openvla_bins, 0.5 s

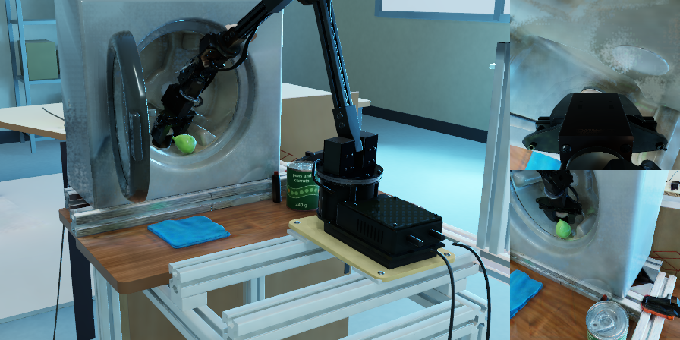R -170 -66 1174, -51 74 44, 54 -12 83, 35. Camera 392, 0 -96 -27

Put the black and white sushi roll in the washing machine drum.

128 128 128 127 128 128 241
